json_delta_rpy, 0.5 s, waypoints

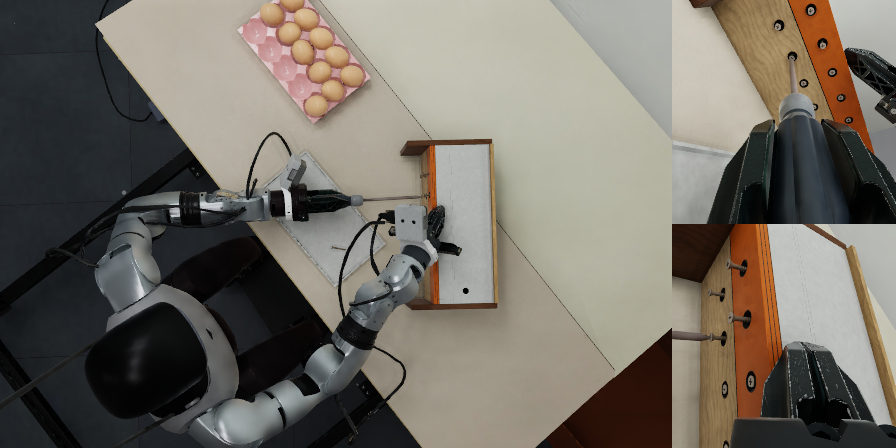R 475 -53 130, 79 35 -50, 60 -57 56, 0. L 346 64 72, 86 -51 -8, -15 -39 91, 26. Camera 288 -3 1221, 2 3 -100, 83 -56 0

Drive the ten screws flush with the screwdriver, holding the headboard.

{"right": {"position": {"x": -6.5, "y": 0.7, "z": -15.5}, "rotation": {"roll": -0.1, "pitch": 3.0, "yaw": 0.0}}, "left": {"position": {"x": 1.3, "y": -2.1, "z": 0.4}, "rotation": {"roll": 27.0, "pitch": -15.4, "yaw": -5.4}, "grip": 0.00}}
